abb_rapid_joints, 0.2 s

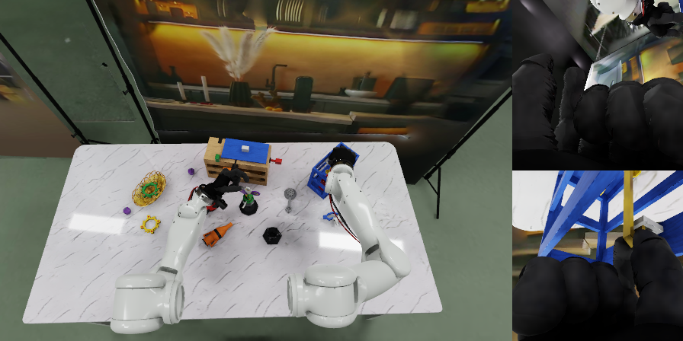R joints -63 -40 54 -84 -36 35 16, 587 -396 154, 48 43 -77, -67 74 0, 7, tips 8 -138 186, 9 -166 189, 10 -130 121, 20 -128 110, 29 -125 98. L joints 78 -84 -76 -70 -15 -48 -38, 411 -24 297, -55 -74 39, 83 -53 16, 19, tips -39 143 181, -36 179 182, -16 137 116, -2 136 108, 9 134 100. Camera -108 -41 1298, 50 -2 -87, -4 -100 0
T_ROB_R: MoveAbsJ [-63.1,-39.8,54.1,-84.1,-35.8,35.3,16.2], vmax, fine, tool0;
T_ROB_R: g_MoveTo 7.5;
T_ROB_R: Set_thumb [7.5,-138.1,186.5];
T_ROB_R: Set_index [8.9,-165.9,188.8];
T_ROB_R: Set_middle [10.1,-129.8,121.1];
T_ROB_R: Set_ring [20.1,-127.6,110.3];
T_ROB_R: Set_little [28.8,-125.0,97.9];
T_ROB_L: MoveAbsJ [78.2,-84.1,-75.6,-69.6,-15.3,-47.7,-37.8], vmax, fine, tool0;
T_ROB_L: g_MoveTo 19.4;
T_ROB_L: Set_thumb [-38.8,142.7,181.1];
T_ROB_L: Set_index [-35.7,179.4,181.9];
T_ROB_L: Set_middle [-16.1,136.5,116.2];
T_ROB_L: Set_ring [-1.9,136.2,108.0];
T_ROB_L: Set_little [9.5,133.9,100.1];

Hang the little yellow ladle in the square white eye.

T_ROB_R: MoveAbsJ [-63.0,-38.5,54.5,-85.9,-35.5,35.8,17.7], vmax, fine, tool0;
T_ROB_R: g_MoveTo 22.4;
T_ROB_R: Set_thumb [2.6,-132.5,189.8];
T_ROB_R: Set_index [6.0,-170.2,191.3];
T_ROB_L: MoveAbsJ [77.6,-81.2,-77.3,-73.7,-3.5,-45.6,-34.5], vmax, fine, tool0;
T_ROB_L: g_MoveTo 23.0;
T_ROB_L: Set_thumb [-38.1,143.4,180.9];
T_ROB_L: Set_index [-35.3,178.9,181.7];
